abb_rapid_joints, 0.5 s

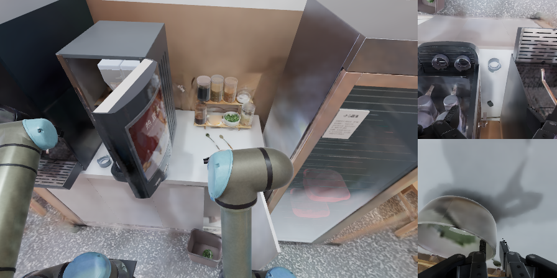R joints 101 -56 123 -202 -98 -5, 616 -80 61, 71 1 -70, -17 97 -16, 20. L joints 110 -115 106 -111 -100 17, 371 529 444, 51 1 -86, -2 100 0, 88. Camera -93 -59 969, 69 2 -73, 6 -100 3
T_ROB_R: MoveAbsJ [101.5,-56.4,122.8,-201.9,-98.1,-4.6], vmax, fine, tool0;
T_ROB_R: g_MoveTo 20.3;
T_ROB_L: MoveAbsJ [109.9,-114.8,106.2,-111.0,-100.2,16.8], vmax, fine, tool0;
T_ROB_L: g_MoveTo 87.6;

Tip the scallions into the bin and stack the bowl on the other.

T_ROB_R: MoveAbsJ [100.8,-63.6,120.6,-192.6,-97.6,-5.0], vmax, fine, tool0;
T_ROB_R: g_MoveTo 20.4;
